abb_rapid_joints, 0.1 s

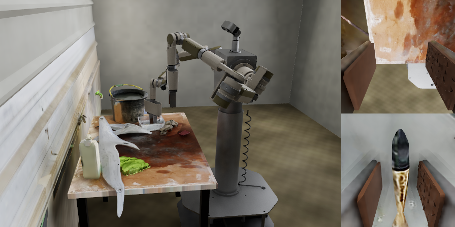R joints -18 57 -96 -107 -82 27, 472 -248 18, 0 -1 -100, -61 79 -1, 30. L joints -30 39 -105 -115 108 -57, 407 369 373, -1 2 -100, -1 -100 -2, 46. Camera 565 1775 835, -10 -93 -34, -99 11 0
T_ROB_R: MoveAbsJ [-17.9,57.3,-95.8,-106.6,-82.3,26.8], vmax, fine, tool0;
T_ROB_R: g_MoveTo 29.7;
T_ROB_L: MoveAbsJ [-30.1,38.6,-105.0,-114.9,108.3,-57.1], vmax, fine, tool0;
T_ROB_L: g_MoveTo 46.2;

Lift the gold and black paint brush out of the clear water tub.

T_ROB_R: MoveAbsJ [-18.1,57.3,-95.7,-106.8,-82.2,26.5], vmax, fine, tool0;
T_ROB_R: g_MoveTo 30.4;
T_ROB_L: g_MoveTo 45.9;
